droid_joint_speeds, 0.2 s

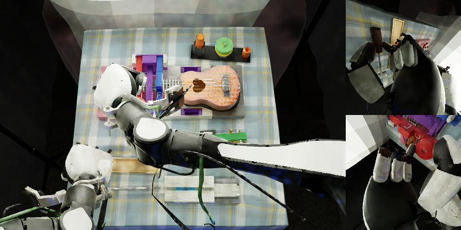R joints -11 -101 67 -69 -45 -21, 458 91 108, 1 0 -100, -78 -62 -1, 41, tips 41 108 71, 45 45 84, 26 79 3, 39 82 -12, 57 74 -22. L joints 44 -52 24 89 64 -34, 280 203 29, -21 -2 -98, 98 -1 -21, 16, tips 24 -93 79, 24 -53 84, 19 -76 14, 35 -76 4, 52 -75 -7. Camera 151 -9 869, 34 3 -94, 1 -100 -3

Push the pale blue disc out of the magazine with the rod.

[-0.06, -0.02, 0.02, -0.08, 0.03, 0.07, 1.00, 0.000, 0.000, 0.000, 0.000, 0.000, 0.000, 0.000, 0.000, 0.000, 0.000, 0.000, 0.000, 0.000, 0.000, 0.000, -0.02, 0.05, 0.01, 0.04, -0.12, 0.00, 1.00, 0.000, 0.000, 0.000, 0.000, 0.000, 0.000, 0.000, 0.000, 0.000, 0.000, 0.000, 0.000, 0.000, 0.000, 0.000]
